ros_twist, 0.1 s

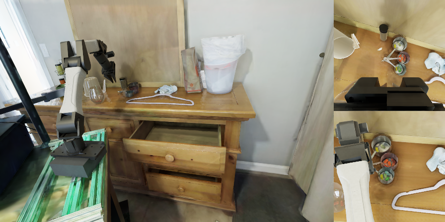R 538 84 128, 55 -4 -84, 14 -98 14, 17. Camera -425 -466 385, 88 20 -44, 17 -98 -10

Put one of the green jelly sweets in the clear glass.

twist: {linear: {x: 0.036, y: -0.096, z: -0.051}, angular: {x: 0.03, y: 0.05, z: -0.18}}
gripper: {position: 0.017}
